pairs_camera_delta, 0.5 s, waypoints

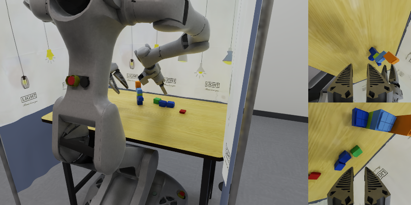R 61 -77 1354, 34 52 79, -35 -70 62, 44. L -188 -80 1274, 56 83 7, 65 -48 59, 58. Camera 529, 0 -93 -38

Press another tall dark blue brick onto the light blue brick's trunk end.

R: position x=+17 y=+23 z=-27 rotation rx=-12.0 ry=+15.2 rz=+29.4 grip=+1 | L: position x=+0 y=+0 z=+0 rotation rx=+0.1 ry=+0.1 rz=+0.0 grip=+1
